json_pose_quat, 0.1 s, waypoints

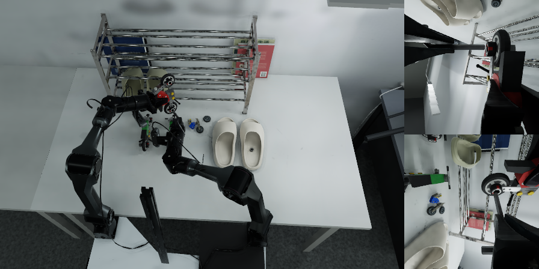R 361 27 247, 97 1 -25, 25 4 97, 8. L 434 92 288, 47 -81 -35, 80 55 -22, 23. Camera -349 -123 1351, 51 4 -86, 6 -100 -1
{"right": {"position": [0.361, 0.027, 0.247], "rotation": [0.440, 0.547, 0.570, 0.427], "gripper": 0.008}, "left": {"position": [0.434, 0.092, 0.288], "rotation": [0.456, 0.326, 0.754, -0.341], "gripper": 0.023}}

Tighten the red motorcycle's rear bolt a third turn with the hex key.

{"right": {"position": [0.363, 0.029, 0.248], "rotation": [0.438, 0.553, 0.567, 0.425], "gripper": 0.000}, "left": {"rotation": [0.455, 0.327, 0.753, -0.345], "gripper": 0.000}}
